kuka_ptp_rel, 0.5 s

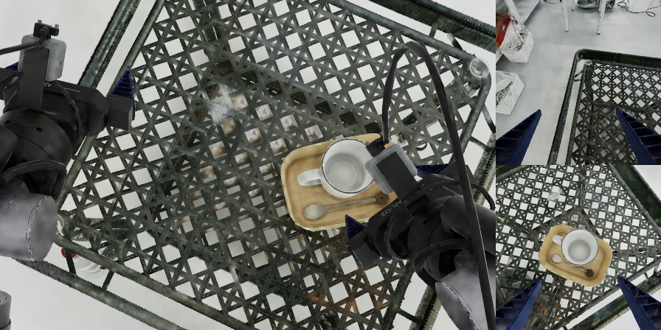R joints -1 -40 19 -127 -36 71 -96, 316 -174 161, 41 34 -85, 66 -75 2, 103. L joints 3 7 0 -119 14 53 97, 442 211 207, 81 -14 -57, -16 -99 2, 103. Camera 166 -16 1118, 18 2 -98, 9 -100 0

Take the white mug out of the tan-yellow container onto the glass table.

R: PTP_REL {A1 -8.39, A2 -0.37, A3 2.41, A4 6.85, A5 -5.47, A6 3.68, A7 -4.50}
